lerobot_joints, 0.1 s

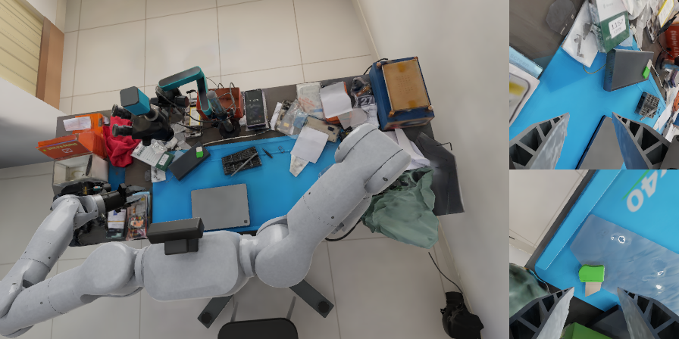R joints 43 -47 -131 -136 -1 36 -8, 130 -429 46, 21 -27 -94, 79 61 0, 38. L joints 13 16 23 -107 -141 46 2, 265 319 101, 30 -61 -74, 47 -58 67, 39. Camera 15 -232 1143, 26 10 -96, -11 -98 -14
{"right_j1.pos": 43.2, "right_j2.pos": -46.8, "right_j3.pos": -131.5, "right_j4.pos": -136.3, "right_j5.pos": -1.1, "right_j6.pos": 36.0, "right_j7.pos": -7.6, "right_grip.pos": 47, "left_j1.pos": 13.3, "left_j2.pos": 15.7, "left_j3.pos": 22.7, "left_j4.pos": -107.5, "left_j5.pos": -140.5, "left_j6.pos": 46.1, "left_j7.pos": 2.4, "left_grip.pos": 48}

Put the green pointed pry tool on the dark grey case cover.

{"right_j1.pos": 41.0, "right_j2.pos": -44.8, "right_j3.pos": -130.0, "right_j4.pos": -134.1, "right_j5.pos": -1.8, "right_j6.pos": 36.3, "right_j7.pos": -7.4, "right_grip.pos": 46, "left_j1.pos": 13.3, "left_j2.pos": 15.7, "left_j3.pos": 22.7, "left_j4.pos": -107.5, "left_j5.pos": -140.5, "left_j6.pos": 46.1, "left_j7.pos": 2.4, "left_grip.pos": 48}
